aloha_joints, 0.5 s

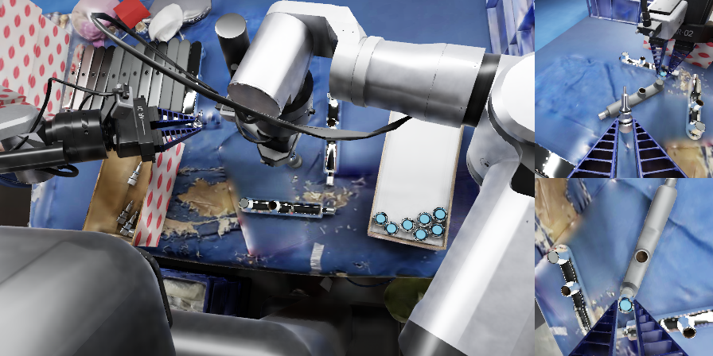R joints -85 -47 70 -100 -94 77 -91, 336 -37 62, -9 25 -96, 94 -30 -17, 22. L joints -87 89 -110 -110 15 -28 31, 377 132 116, 27 -84 -47, -94 -34 6, 19. Camera 143 -204 707, 21 30 -93, 6 -96 -29
[-1.511, 1.553, -1.927, -1.917, 0.266, -0.486, 0.532, 0.18, -1.481, -0.821, 1.230, -1.739, -1.636, 1.339, -1.582, 0.21]

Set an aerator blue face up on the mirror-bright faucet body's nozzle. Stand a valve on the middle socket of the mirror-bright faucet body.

[-1.511, 1.553, -1.927, -1.917, 0.266, -0.486, 0.532, 0.00, -1.459, -0.800, 1.249, -1.719, -1.610, 1.315, -1.590, 0.00]
